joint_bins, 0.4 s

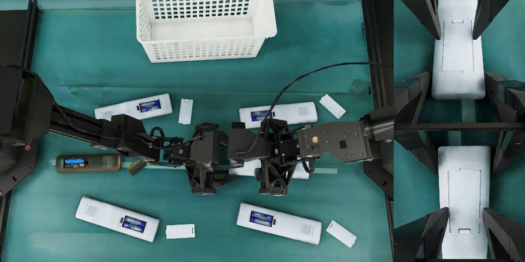R joints 6 3 42 -4 29 11, -23 -129 29, 0 27 -96, 100 -6 -1, 27. L joints -2 32 26 0 -29 0, -21 -80 13, -4 -87 -49, -100 4 -1, 49. Camera -164 3 809, 26 0 -96, 1 -100 0

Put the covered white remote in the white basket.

128 127 127 128 128 129 180 128 128 128 128 128 128 147
